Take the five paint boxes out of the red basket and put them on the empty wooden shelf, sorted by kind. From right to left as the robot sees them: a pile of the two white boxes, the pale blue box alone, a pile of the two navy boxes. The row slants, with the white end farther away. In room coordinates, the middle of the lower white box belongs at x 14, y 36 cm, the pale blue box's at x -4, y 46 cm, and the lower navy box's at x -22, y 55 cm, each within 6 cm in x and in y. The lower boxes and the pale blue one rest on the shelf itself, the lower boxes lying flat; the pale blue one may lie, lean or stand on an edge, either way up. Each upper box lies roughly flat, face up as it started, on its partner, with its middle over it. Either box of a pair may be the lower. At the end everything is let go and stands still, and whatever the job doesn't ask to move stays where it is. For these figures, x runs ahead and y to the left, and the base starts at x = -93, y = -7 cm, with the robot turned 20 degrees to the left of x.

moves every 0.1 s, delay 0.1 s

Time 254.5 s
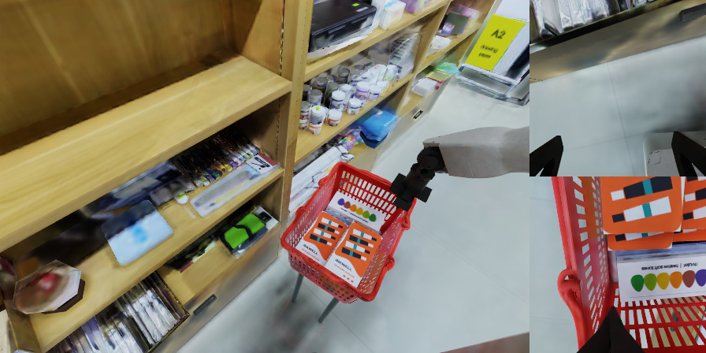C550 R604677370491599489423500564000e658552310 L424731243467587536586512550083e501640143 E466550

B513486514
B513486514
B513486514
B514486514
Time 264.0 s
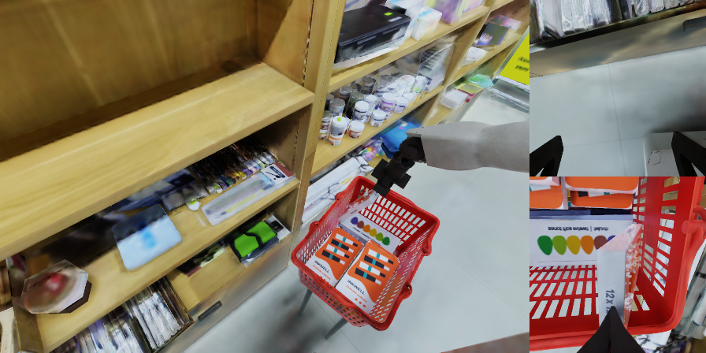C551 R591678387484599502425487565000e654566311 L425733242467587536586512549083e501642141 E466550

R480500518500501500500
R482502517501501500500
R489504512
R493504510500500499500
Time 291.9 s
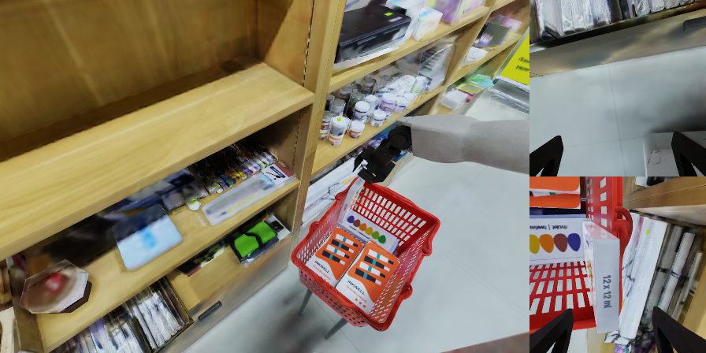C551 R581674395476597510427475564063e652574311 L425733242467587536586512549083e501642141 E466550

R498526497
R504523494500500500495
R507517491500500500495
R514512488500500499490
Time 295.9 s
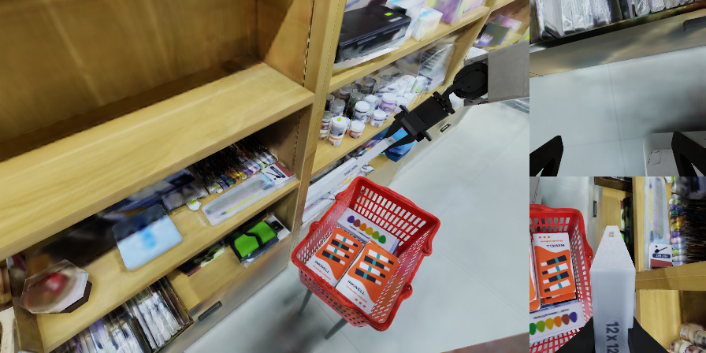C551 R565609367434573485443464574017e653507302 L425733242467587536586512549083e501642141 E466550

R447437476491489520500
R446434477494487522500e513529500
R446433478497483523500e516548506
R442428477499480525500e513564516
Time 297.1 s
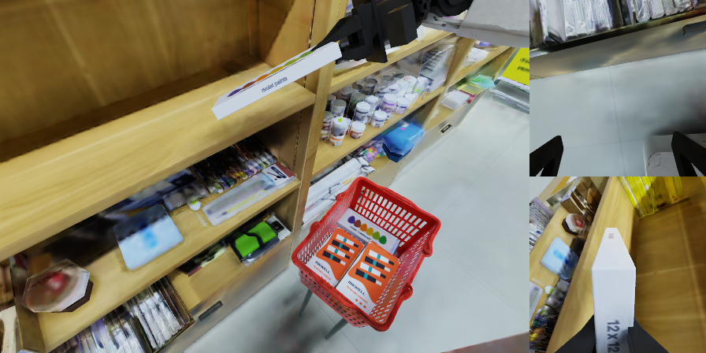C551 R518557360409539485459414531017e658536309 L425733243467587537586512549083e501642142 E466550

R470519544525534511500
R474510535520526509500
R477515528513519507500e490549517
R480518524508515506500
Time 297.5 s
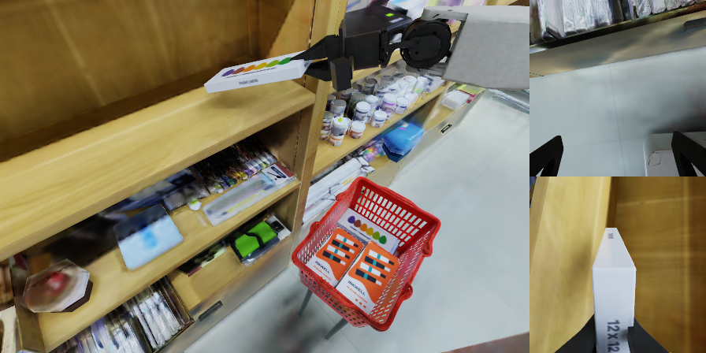C551 R510564375409528530476405518017e657544311 L425733242467587536586512549083e501642142 E466550

R483518526506514505500
R488513521504511504500
R489513522503510503500
R492509521504510502500
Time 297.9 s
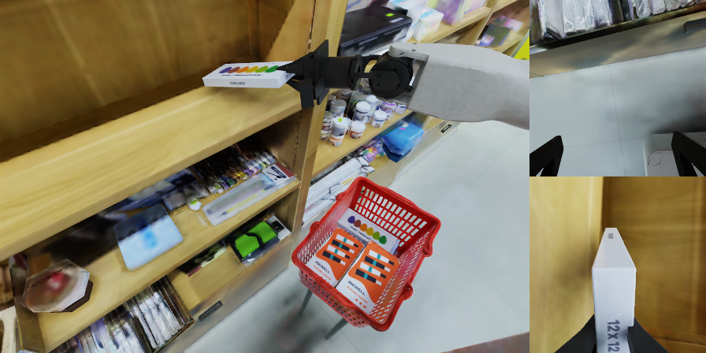C551 R505573384415524546480403515017e651562316 L425733242467587537586512549083e501642142 E466550

R491508523504510503500
R490509521504510502500
R488506516503506502500
R487505511501501503500
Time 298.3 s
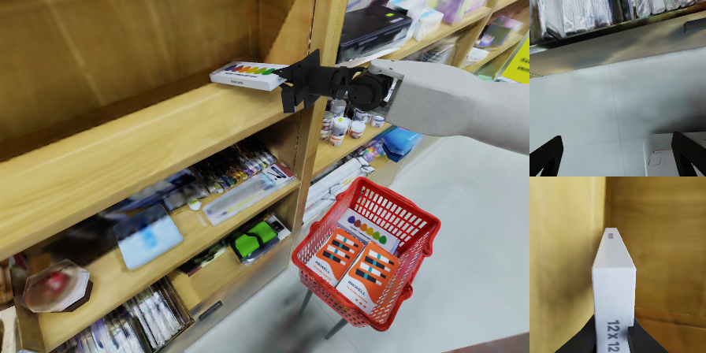C551 R503580393422522558483403515017e646573318 L425733242467587537586512549083e501642142 E466550

R491503506
R495505504
R497507502
R499510501
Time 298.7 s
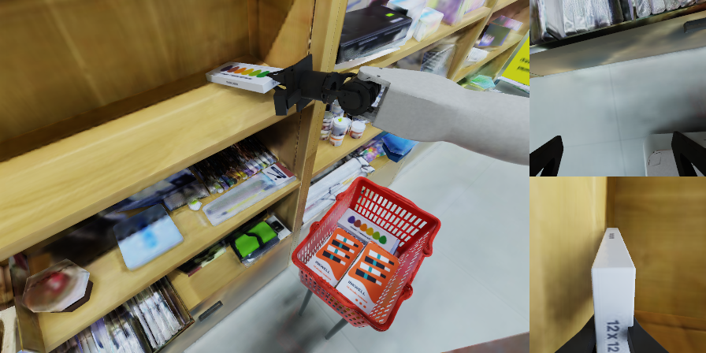C551 R501582394421520558485402513017e643578319 L425733242467587537586512549083e501642142 E466550

R498509501500500499514
R498507501499500498508
R497504501497500497515
R497502501496500496510
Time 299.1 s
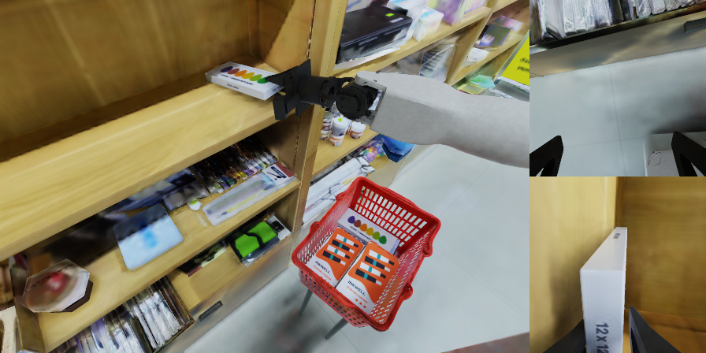C551 R500587394422525557481403516029e642579319 L425733242467587537586512549083e501642142 E466550

R496498503496500497514
R496499503496500497508
R497500502
R497498501
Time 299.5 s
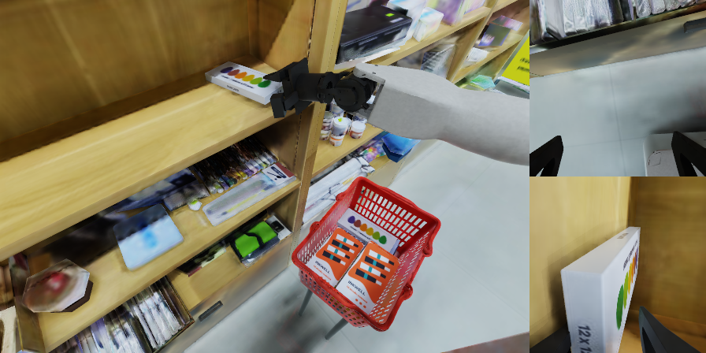C551 R500586395423532556476405521042e641580321 L425733242467587537586512549083e501642142 E466550

R498499500
R498498500
R498497501
R498497501
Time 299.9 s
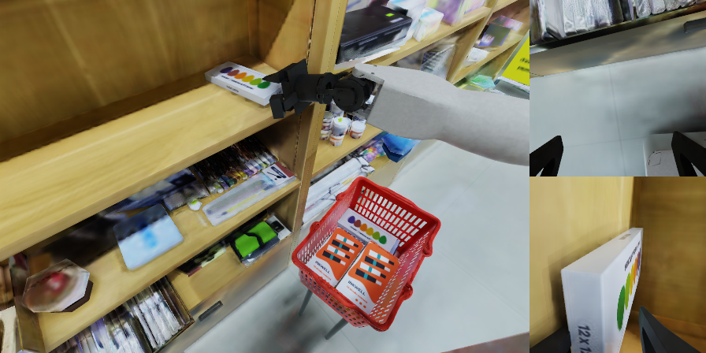C551 R500587395423532556476405521042e641580321 L425733242467587537586512549083e501642142 E466550

hold
hold
hold
hold
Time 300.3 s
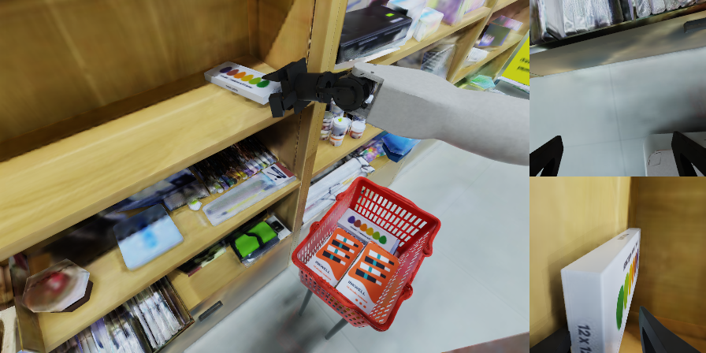C551 R499586395423532556476405521042e640580321 L425733242467587537586512549083e501642142 E466550

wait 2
R502502498497500496505
R505503496494500492505
R511500491496500495500
R516499486
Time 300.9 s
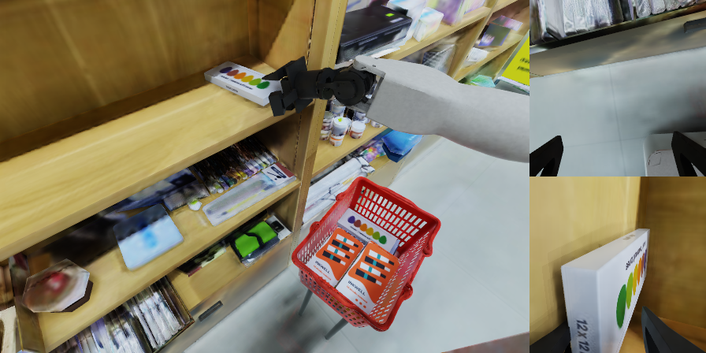C551 R500586393425539553471408526046e642577321 L425733242467587537586512549083e501642142 E466550

R524500482
R520507486
R520507486
R515505488
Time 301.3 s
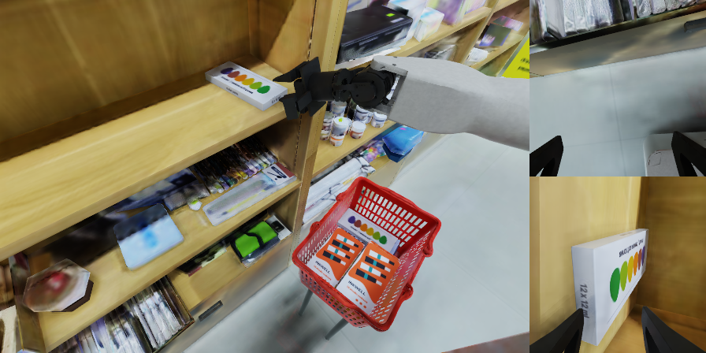C551 R507584388424537554472407525046e649566317 L425733243467587537586512549083e501642142 E466550

R519506486
R521505484
R517506488
R517504488
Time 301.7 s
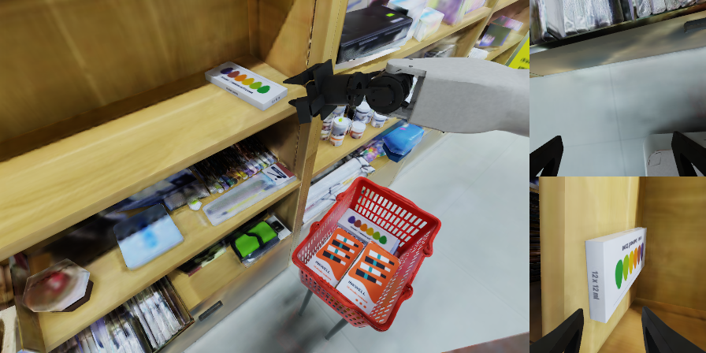C551 R513583382425538554471408525046e655553313 L425733243467587537586512549083e501642142 E466550

R517503485
R517506487
R520506491496499495495
R525508491491498495495
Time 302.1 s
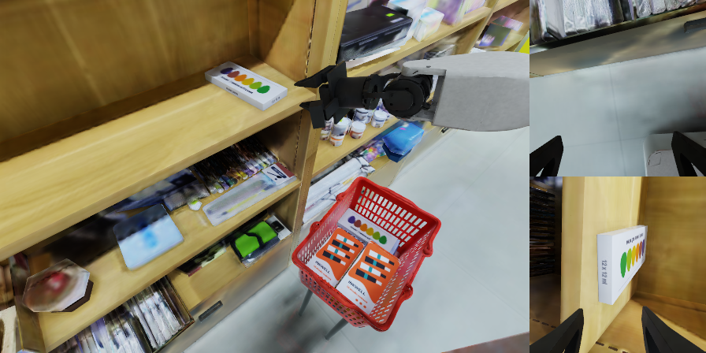C551 R518582377425539553471408527045e658538308 L425733242467587537586512549083e501642142 E466550

R532506492490498494494
R537502493489498493500
R540501491487498493500
R530499494492499495500
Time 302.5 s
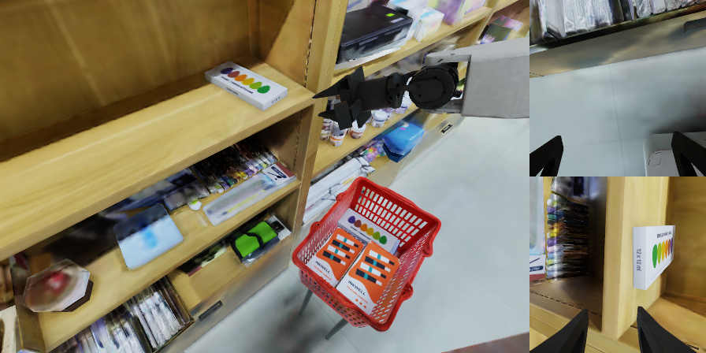C551 R531585372426554540462418542039e661522300 L425733242467587537586512549083e501642142 E466550

R536504494492498495495
R538510490489497496495
R556513487485496495494
R544505493490497496500
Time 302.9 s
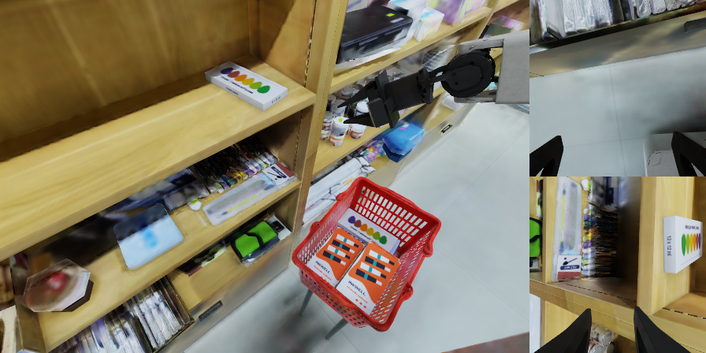C551 R546589367427563526456428553032e662510291 L425733242467587537586512549083e501642142 E466550

R554512491492494497491
R569528483489491499492
R579547482490490499490
R574550490496491499493
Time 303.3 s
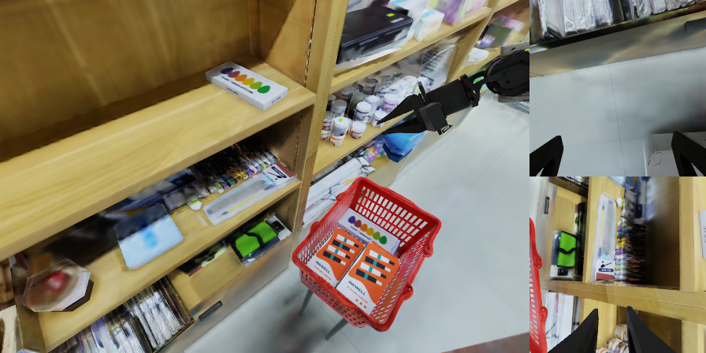C551 R571598362426567509448436556020e663504283 L425733242467587537586512549083e501642142 E466550

R560559492500492499490
R552568493502494497493
R540575499503496494494
R534579503502498491500
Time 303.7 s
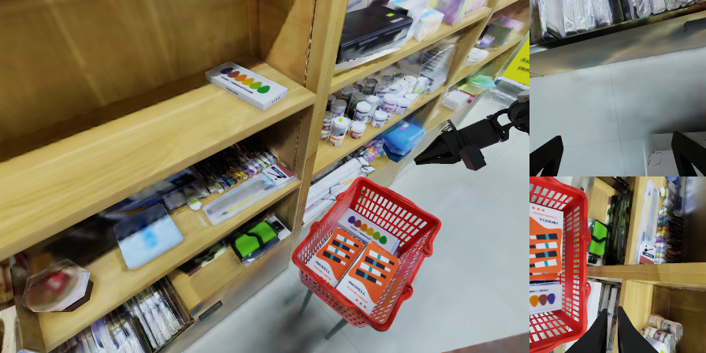C551 R595625359429571503440438550005e666513285 L425733242467587537586512549083e501642142 E466550

R527584508499501485495
R523585512497503480500
R518582511493504476500
R510557504492503483500
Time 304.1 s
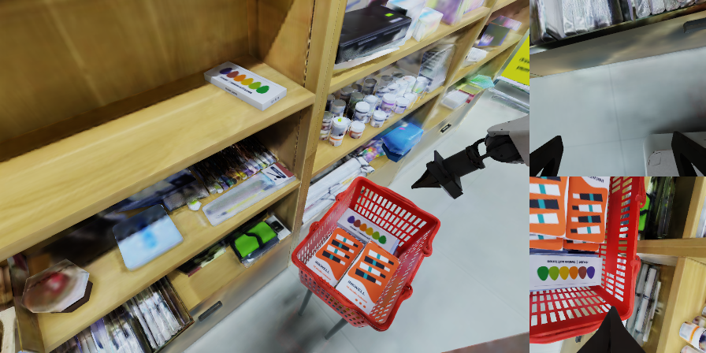C551 R606656365452588504427458553000e665528294 L425733242467587537586512549083e501642142 E466550

R505548505493504486500
R510541504493503486505
R511544510493505483500
R506539504491504484500
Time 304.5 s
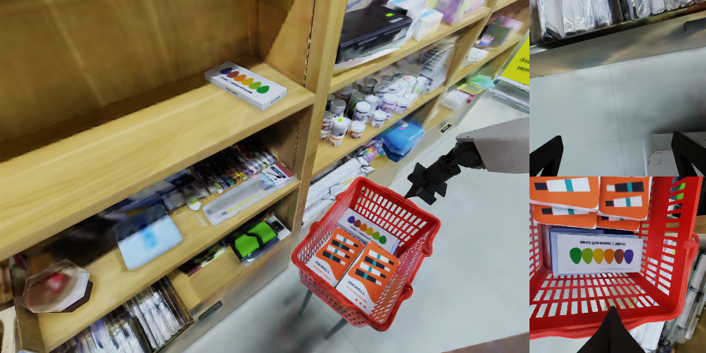C551 R610671370472596498423479561000e662543303 L425733242467587537586512549083e501642142 E466550

R503540505491504485500
R504537504491504485500
R503525503495503491500
R498511498
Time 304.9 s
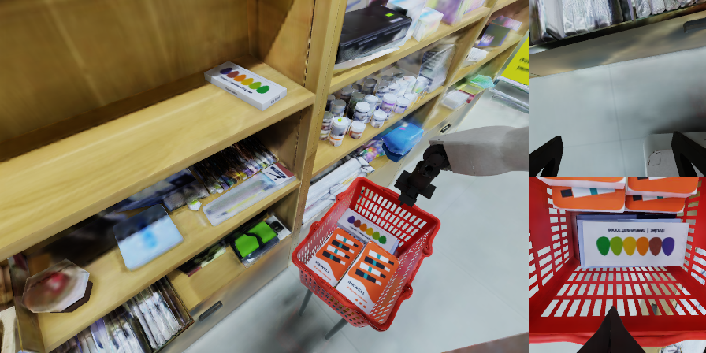C551 R611684372490599488425500566000e659556308 L425733242467587537586512549083e501642142 E466550

R502503497
R506501499
R505501499
R505502498
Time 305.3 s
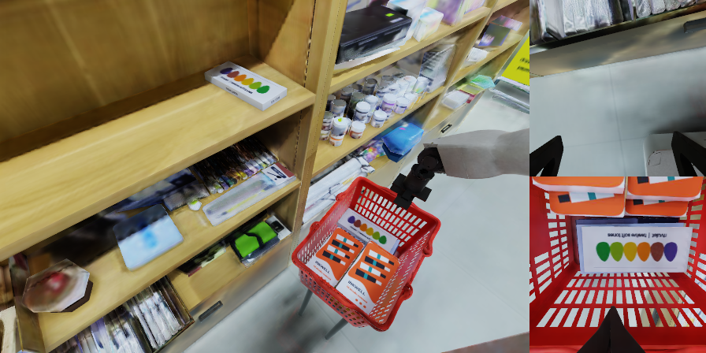C551 R610684371490599488425500566000e658558308 L425733242467587537586512549083e501642142 E466550

R503502499
R502501499
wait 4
R509523490498500495500
R519544481495499490500
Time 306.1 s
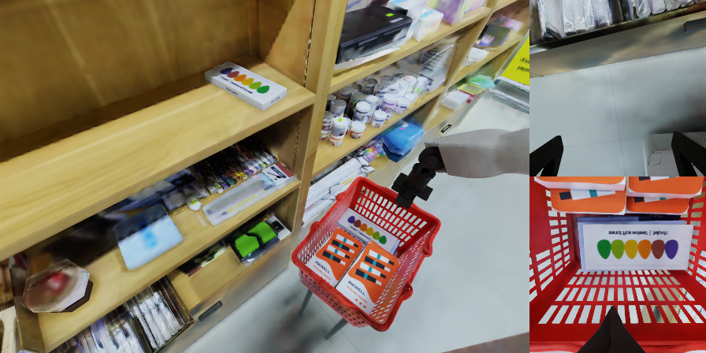C551 R612684372492599489425501566000e658561308 L425733242467587537586512549083e501642142 E466550

R521557474493500488500
R518562466491500489500
R516560471493499490500
R518558476494499489500
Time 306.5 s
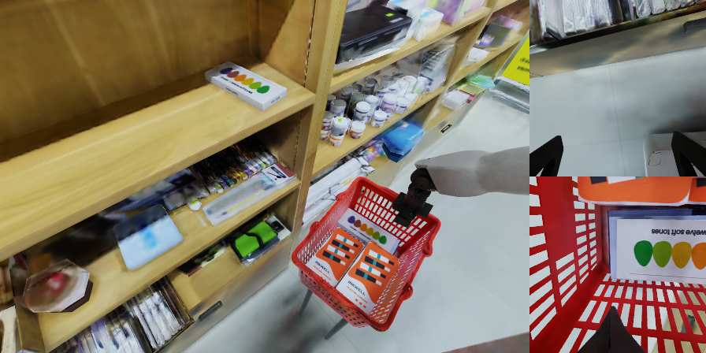C551 R622706362508598479426520564000e653573310 L425733242467587537586512549083e501642142 E466550

R511561483495500492500
R502563489497501497500
R496543492
R494527493
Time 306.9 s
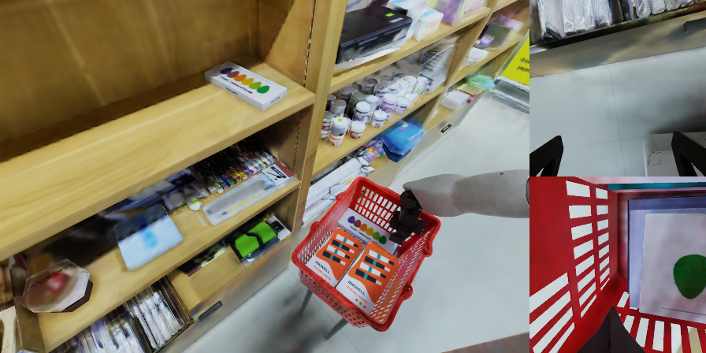C551 R626727358516596475428528564000e647588310 L425733242467587537586512549083e501642142 E466550

R498518497
R502517502
R499517500
R495517499
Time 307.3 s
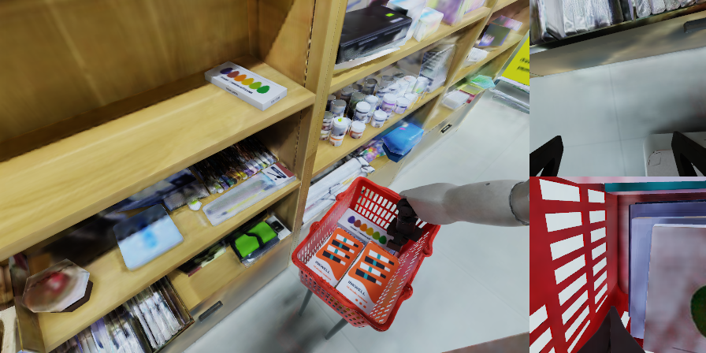C551 R628732358517595475429529564000e644595309 L425733242467587537586512549083e501642142 E466550

R494516499
R492512501503499503500
R490508505505500506500
R491504505506500508500
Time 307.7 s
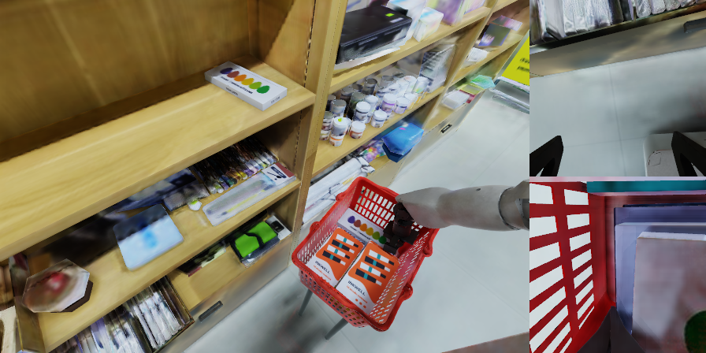C551 R626737358514596477427526563000e642597309 L425733242467587537586512549083e501642142 E466550

R491503506508501509500
R490501507508501509500
R490501506507500508500
R491501505506500506500
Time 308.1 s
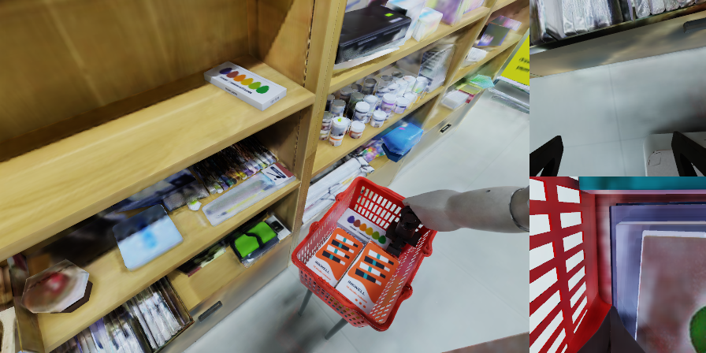C551 R625737359504599486425512565000e645595307 L425733243467587537586512549083e501642142 E466550

R491502505505501505500
R495500501502501502500
R498498498499501500500
R496492499502500503500
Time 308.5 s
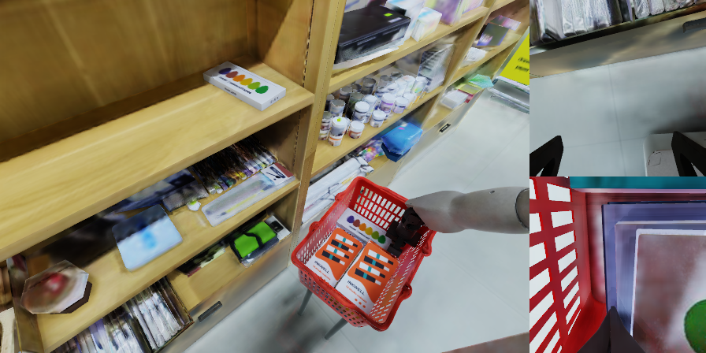C551 R624737359502599489425509565000e647593307 L425733242467587537586512549083e501642142 E466550

R493486502506500507500
R492488508506500507500
R492494511503501504500
R493500508
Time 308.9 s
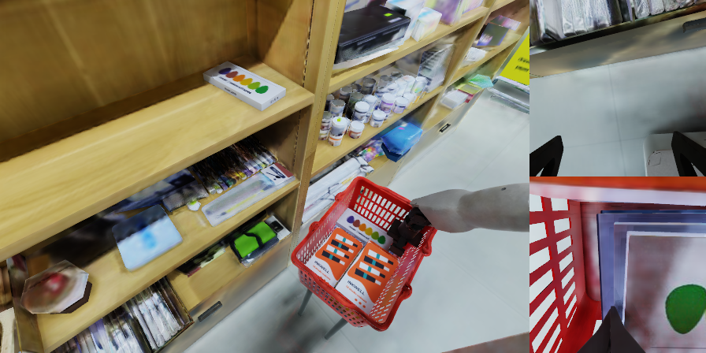C551 R623732361495600495424500565000e649589307 L425733242467587537586512549083e501642142 E466550

R493502502
R493502501
R493502500
R493502500
R493502500
R494502500
R494502501
R495502500
R495501500
R496501500
R496501500
R496501500
R497501500
R498496502499500499500
R499490504498500497500
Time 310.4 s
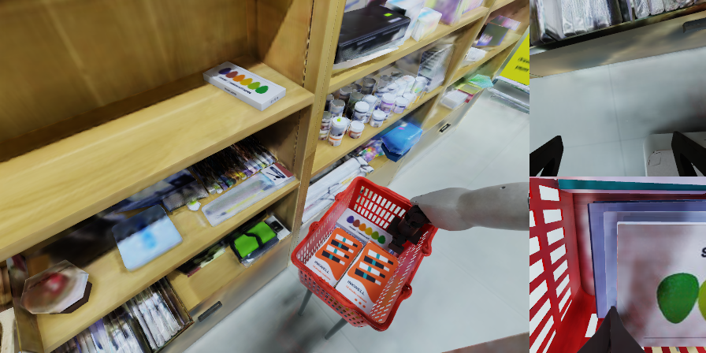C551 R622733361496600494425501566000e650588307 L425733242467587537586512549083e501642142 E466550

R497480506500500500500
R497472511503500503500
R495464514504501504500
R495461516504501502500
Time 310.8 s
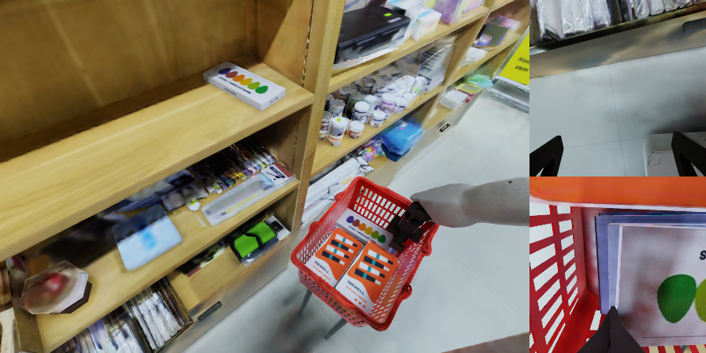C551 R621724362495600493424501565000e652582307 L425733242467587537586512549083e501642142 E466550

R492459514503500502500
R489457516503500502500
R485454521504500503500
R482454526504500503500
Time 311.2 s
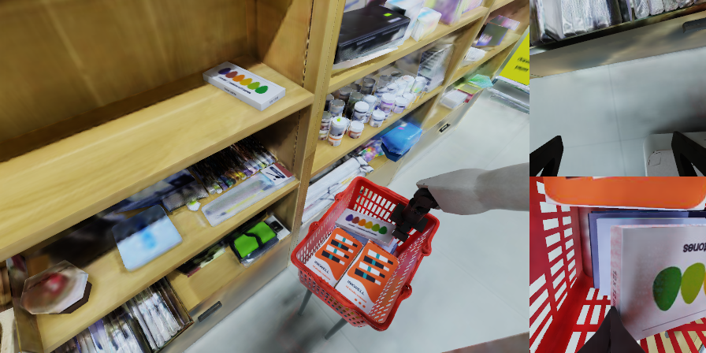C551 R617709364494600494424499565000e656572308 L425733242467587537586512549083e501642142 E466550

R478460528504501503500
R475464530504501503500
R473470531505501503500
R472474531505501503500
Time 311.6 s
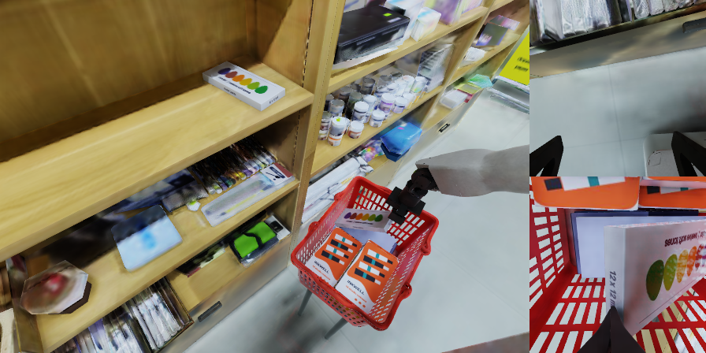C551 R609695372492600495424497565000e656566309 L425733242467587537586512549083e501642142 E466550

R482486521504501502500
R493496511
R501504502
R503505501
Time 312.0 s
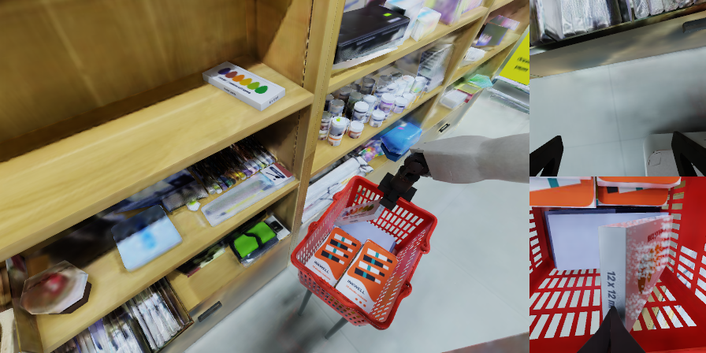C551 R602690378489599499424492565000e656566310 L425733242467587537586512549083e501642142 E466550

R504506500
R504506500
R504505500
R504505500
R491497510501501500500
R478489519502501501500
R469489526502500502500
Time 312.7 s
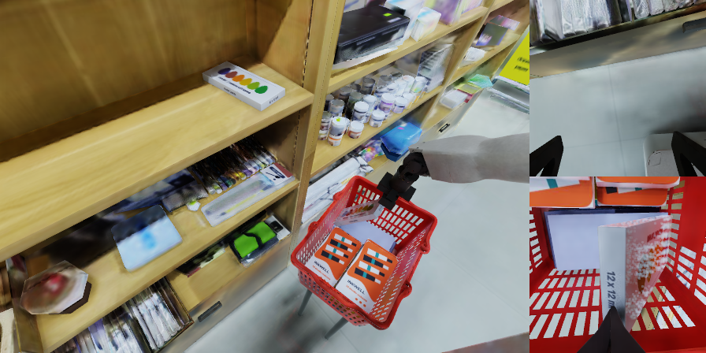C551 R600688380489599498424493565000e654568311 L425733242467587537586512549082e501642142 E466550

R466491530503500503500
R473501523502500501500
R484505517
R495506515500501497500
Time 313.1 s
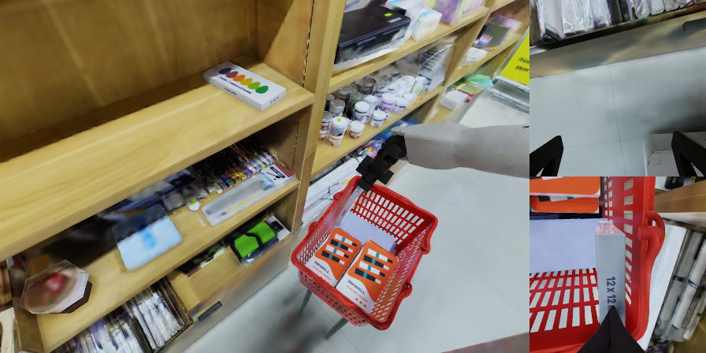C551 R581682393480598504425482564000e649575314 L425733242467587537586512550082e501642142 E466550

R497507514501501498500
R505507507
R512507501499501496500
R515506498499501496500
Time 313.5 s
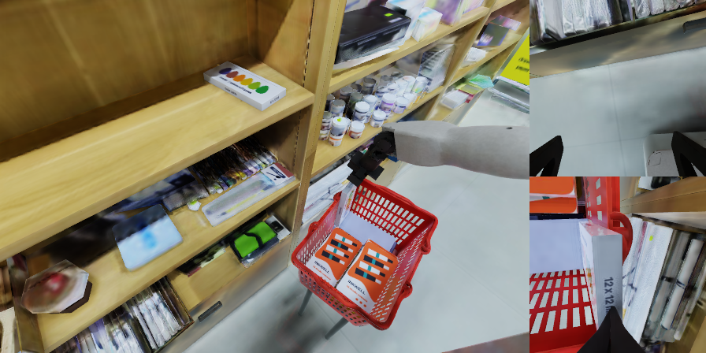C551 R577682397479598505426480564000e646579316 L425733242467587537586512549082e501642142 E466550

R515506499499501496500
R516506499499501496500
R516506499499500496500
R513505498499500497500
R510505498500500497500
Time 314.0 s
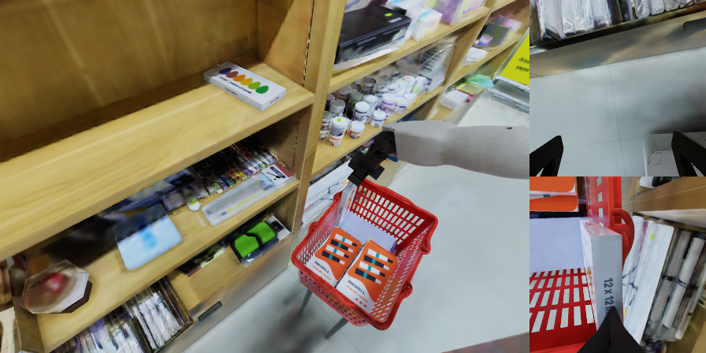C551 R578682397480598505426481564000e646579316 L425733242467587537586512549082e501642142 E466550

R507505497
R506504497
R504504498
R503504498
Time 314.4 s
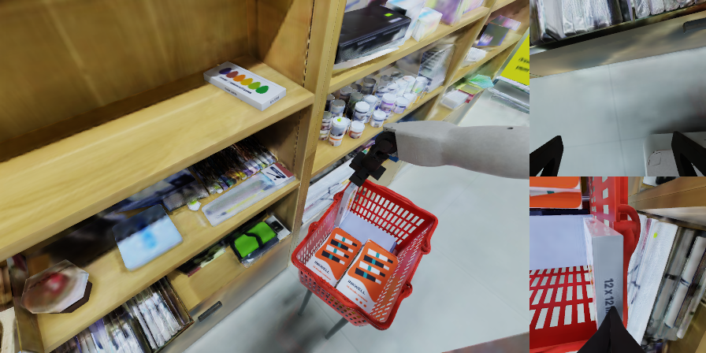C551 R580683397481598505426482564000e646578316 L425733242467587537586512549082e501642142 E466550

R502503499
R502503499
R501503499
R501503499
R501501499
R501499498
R501492498500500501500
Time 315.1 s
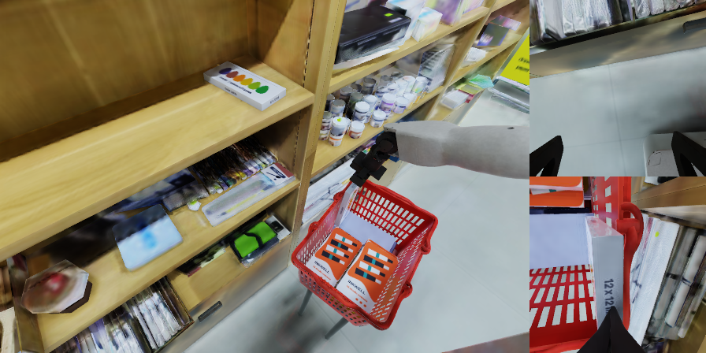C551 R580683397482598505425483564000e647578316 L425733242467587537586512549082e501642142 E466550

R499486499
R499482502502500503532
R497481504505501505532
R496487504505501505540
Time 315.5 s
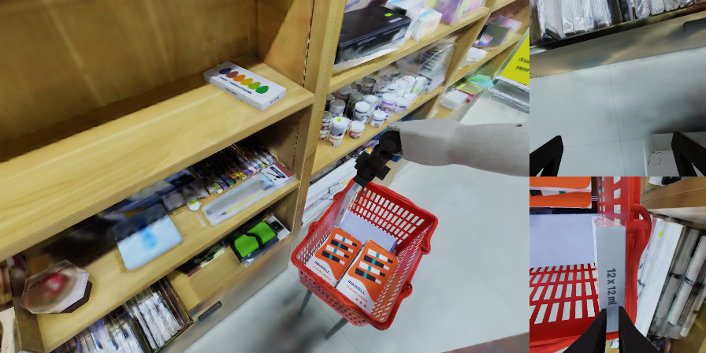C551 R582679395480598506426481564027e649575315 L425733242467587537586512549082e501642142 E466550

R497494504504500505537
R495496504503500504525
R495496503501500502509
R494495504
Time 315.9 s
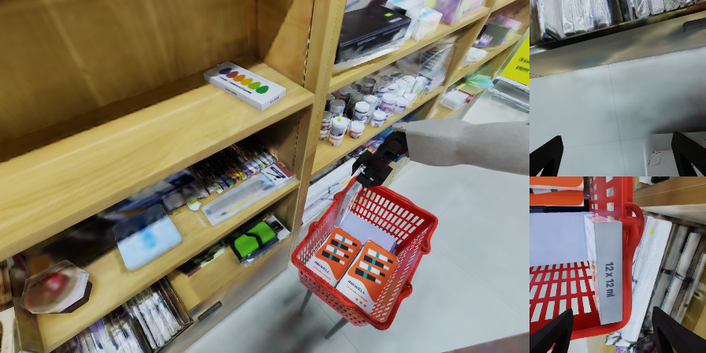C551 R582679395478597509426477564063e651572314 L425733242467587537586512549082e501642142 E466550

R494495504
R494495505
R496497503
R496498502
R498499501
hold
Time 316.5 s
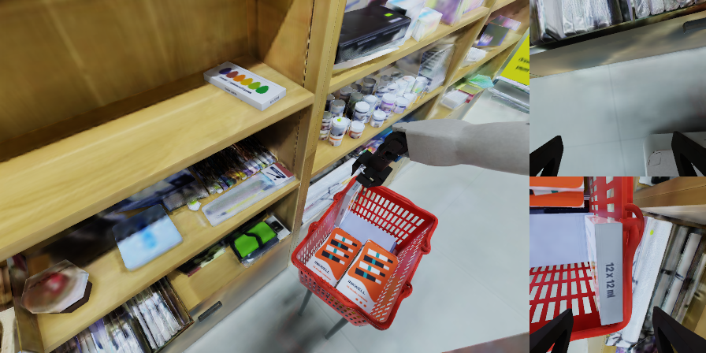C551 R582679395478597509427477564063e651572314 L425733242467587537586512549082e501642142 E466550

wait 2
R494509494
R489517489
R492524490
R495528494
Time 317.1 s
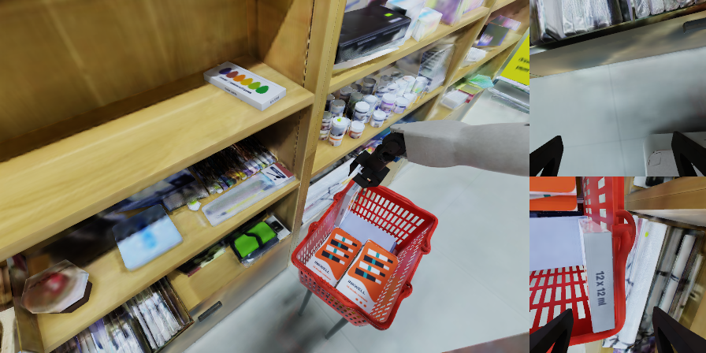C551 R578680394475596511427474563063e650574314 L425733242467587537586512549082e501642142 E466550

R504526493500500500495
R509519492500500500495
R515513488500500499490
R518510488500500499490
